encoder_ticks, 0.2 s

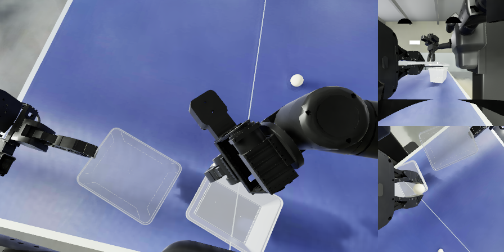R joints -95 -32 90 -123 -166 44 -76, 280 -1 177, 9 12 -99, 75 -66 -2, 39. L joints 5 85 -11 -92 -96 -70 87, 246 308 179, -4 -100 0, -1 0 -100, 9. Camera 148 47 752, 34 8 -94, 22 -98 0
971,1683,3074,650,161,2551,1182,39,2106,3019,1924,1006,958,1248,3042,9

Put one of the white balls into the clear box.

916,1667,3122,591,140,2481,1202,32,2106,3019,1924,1006,958,1248,3042,0
